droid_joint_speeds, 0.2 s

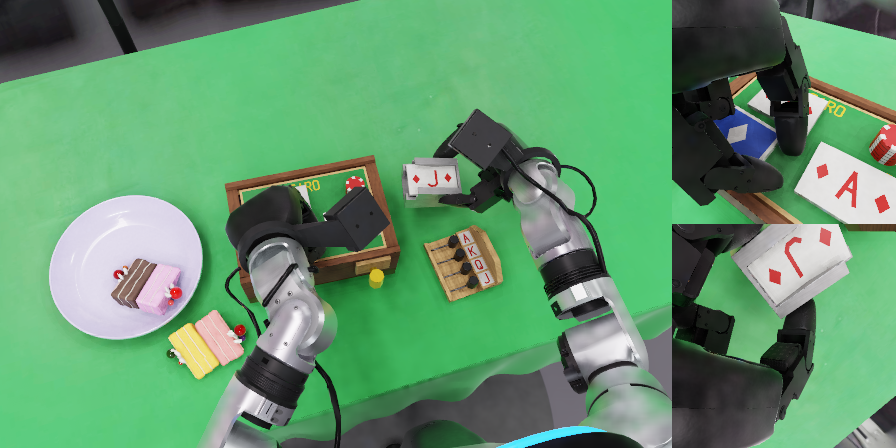R joints -26 -29 5 27 -16 22 13, 369 -200 80, 17 63 -76, 95 -32 -4, 53, tips 12 49 133, 10 112 129, -32 41 64. L joints -35 7 -38 7 46 58 -19, 339 -6 97, -5 -35 -93, -99 10 1, 15, tips 6 -74 121, 6 -97 129, -39 -44 57. Camera 72 59 771, 38 -13 -92, -34 -94 0

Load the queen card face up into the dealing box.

[0.00, 0.00, 0.00, 0.00, 0.00, 0.00, 0.00, 0.62, 0.000, 0.000, 0.000, 0.000, 0.000, 0.000, 0.000, 0.000, 0.000, 0.10, 0.25, 0.10, -0.18, -0.06, -0.15, -0.10, 0.88, 0.000, 0.000, 0.000, 0.000, 0.000, 0.000, 0.000, 0.000, 0.000]
